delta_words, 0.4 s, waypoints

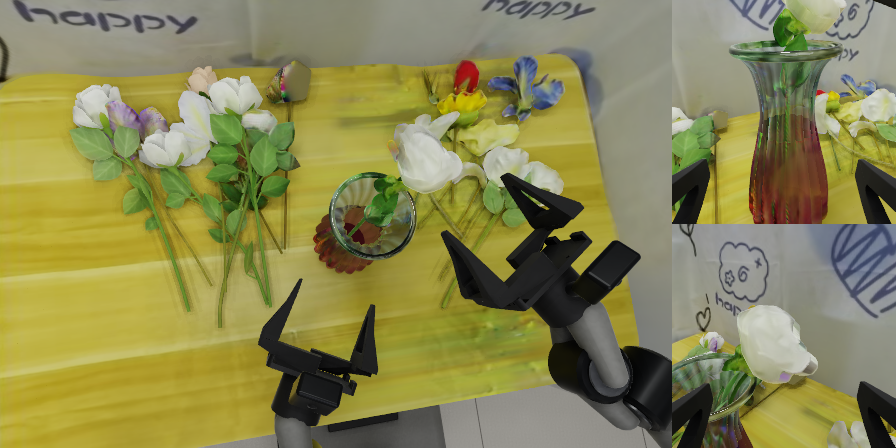R 206 395 81, -67 1 74, 74 -2 67, 90. L 64 496 -14, 34 1 94, 94 1 -34, 89. Camera 658, 13 98 16, 99 -13 0

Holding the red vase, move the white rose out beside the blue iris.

R left 5 up 3 near 5 tipleft 1 close 1 L right 1 up 1 tipaway 0 close 1
